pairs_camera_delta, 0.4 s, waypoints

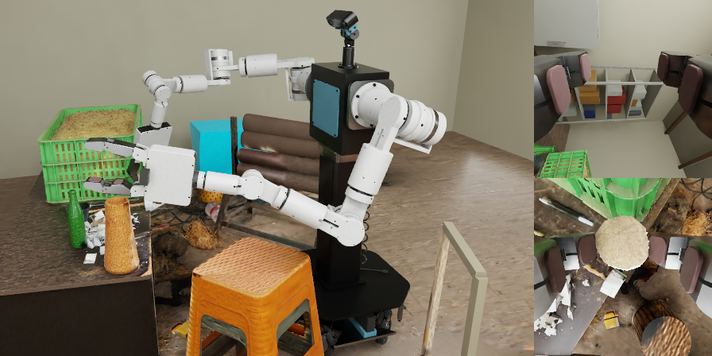R -549 -3 2325, -31 74 60, 73 -22 64, 57. L -479 -39 1419, -99 -14 -6, 15 -91 -38, 101. Base. Camera 926, 0 -94 -34

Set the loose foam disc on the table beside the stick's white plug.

R: position x=-6 y=+4 z=+15 rotation rx=+3.6 ry=-1.9 rz=+1.2 grip=-1 | L: position x=-12 y=+20 z=-91 rotation rx=+0.1 ry=-6.7 rz=-3.3 grip=+1 | base forward=+0 left=+0 turn_left=+0.0
